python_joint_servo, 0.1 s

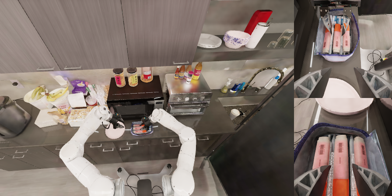R joints -2 -63 -16 -63 56 12 56, 513 15 40, -3 66 -75, 100 3 -1, 34. L joints -10 -38 9 -76 -44 21 -75, 487 160 150, 2 -57 -82, -100 -3 0, 37. Camera -96 -18 1129, 67 -4 -74, -6 -100 -1
right.servo_j([-0.028, -1.099, -0.277, -1.096, 0.975, 0.203, 0.975])
right.gripper.move(0.034)
left.servo_j([-0.171, -0.664, 0.156, -1.329, -0.763, 0.365, -1.317])
left.gripper.move(0.037)

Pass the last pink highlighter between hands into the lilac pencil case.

right.servo_j([0.062, -1.036, -0.269, -1.164, 0.977, 0.259, 1.028])
right.gripper.move(0.039)
left.servo_j([-0.171, -0.664, 0.156, -1.330, -0.763, 0.365, -1.316])
left.gripper.move(0.038)
